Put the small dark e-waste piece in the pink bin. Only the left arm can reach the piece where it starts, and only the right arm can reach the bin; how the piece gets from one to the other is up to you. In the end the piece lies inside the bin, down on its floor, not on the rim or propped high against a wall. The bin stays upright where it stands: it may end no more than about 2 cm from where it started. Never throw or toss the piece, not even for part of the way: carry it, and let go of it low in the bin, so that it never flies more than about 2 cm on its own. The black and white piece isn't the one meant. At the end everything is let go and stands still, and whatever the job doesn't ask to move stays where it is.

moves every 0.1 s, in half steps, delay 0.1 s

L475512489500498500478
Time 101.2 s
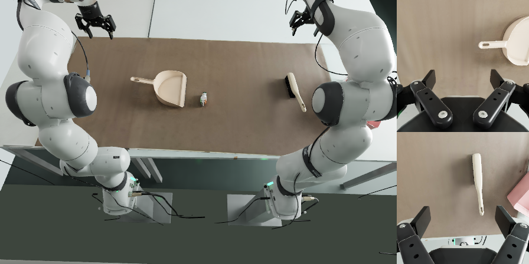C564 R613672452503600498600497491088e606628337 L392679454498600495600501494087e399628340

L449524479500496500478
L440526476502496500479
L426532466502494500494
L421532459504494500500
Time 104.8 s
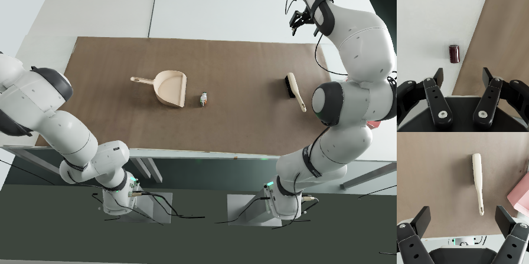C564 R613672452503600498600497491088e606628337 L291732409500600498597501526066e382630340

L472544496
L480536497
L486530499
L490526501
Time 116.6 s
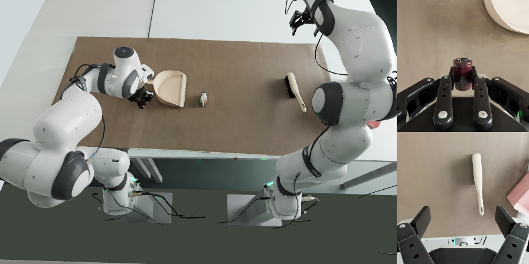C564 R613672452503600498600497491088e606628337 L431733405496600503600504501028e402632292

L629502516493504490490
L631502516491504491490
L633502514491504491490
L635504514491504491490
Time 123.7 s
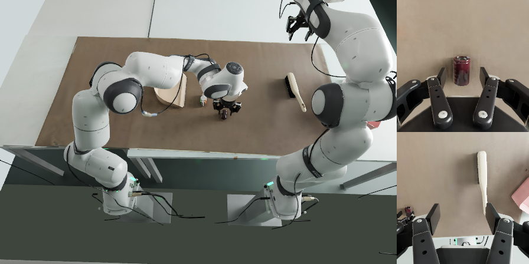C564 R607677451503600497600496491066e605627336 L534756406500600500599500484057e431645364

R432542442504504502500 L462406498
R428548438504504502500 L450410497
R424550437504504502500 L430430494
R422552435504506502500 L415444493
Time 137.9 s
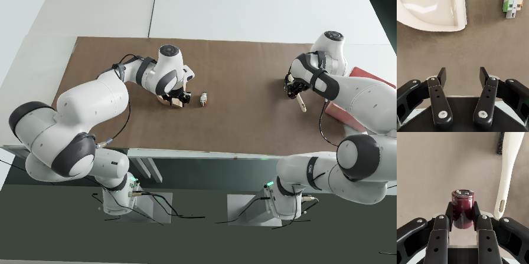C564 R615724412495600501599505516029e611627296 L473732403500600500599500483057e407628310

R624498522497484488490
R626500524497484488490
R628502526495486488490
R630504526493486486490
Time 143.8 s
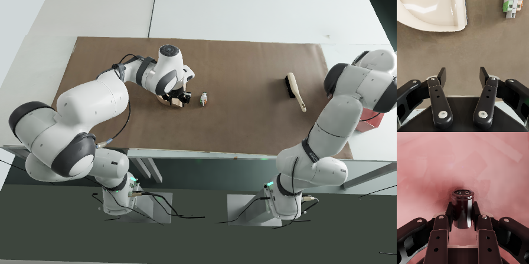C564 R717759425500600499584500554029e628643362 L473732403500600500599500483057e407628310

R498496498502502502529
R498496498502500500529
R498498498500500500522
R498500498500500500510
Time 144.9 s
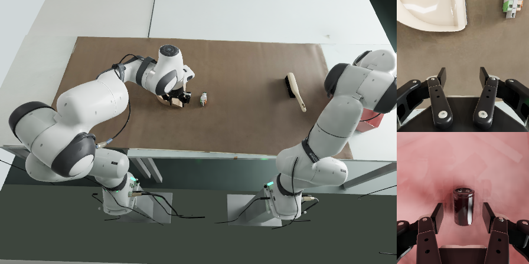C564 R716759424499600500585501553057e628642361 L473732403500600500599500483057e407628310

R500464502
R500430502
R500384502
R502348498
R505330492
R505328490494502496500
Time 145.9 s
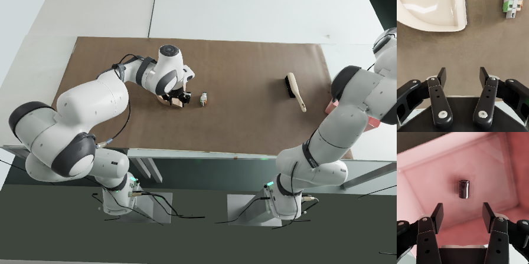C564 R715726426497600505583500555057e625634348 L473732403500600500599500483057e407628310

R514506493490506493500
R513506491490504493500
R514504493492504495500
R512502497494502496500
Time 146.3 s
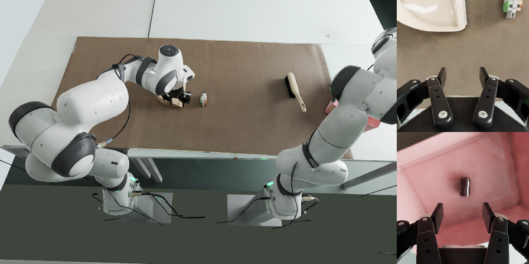C564 R715726425498600502584500554057e625634349 L473732403500600500599500483057e407628310

R510500501
R506498502
R504496502
hold
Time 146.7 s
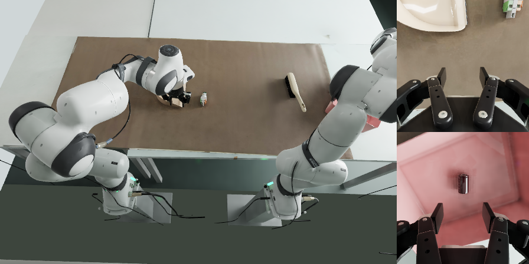C564 R716727424500600499585500553057e625635350 L473732403500600500599500483057e407628310

hold
hold
hold
hold
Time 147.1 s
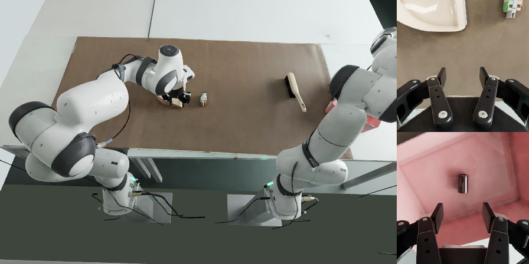C564 R717726425500600499585500553057e625635350 L473732403500600500599500483057e407628310

hold
hold
hold
hold
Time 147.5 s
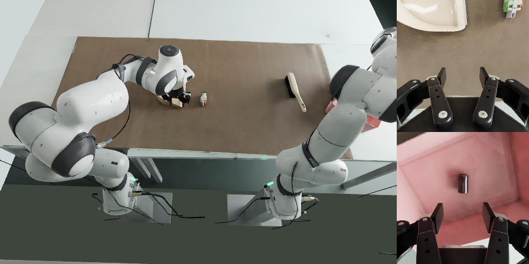C564 R717726425500600499585500553057e625635350 L473732403500600500599500483057e407628310

hold
hold
hold
hold
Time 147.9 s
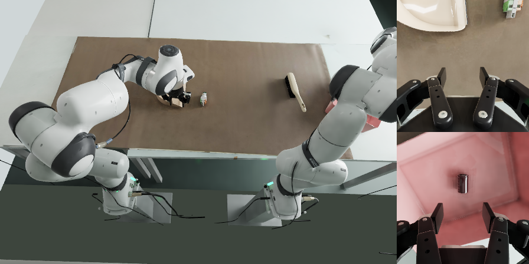C564 R717726425500600499585500553057e625635350 L473732403500600500599500483057e407628310

hold
hold
hold
hold
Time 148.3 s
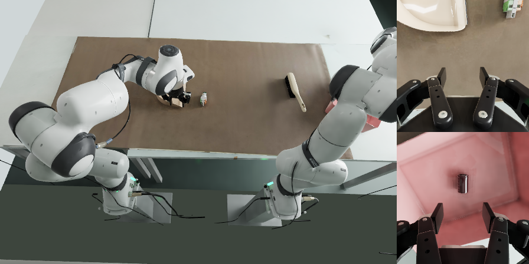C564 R717726425500600499585500553057e625635350 L473732403500600500599500483057e407628310

done
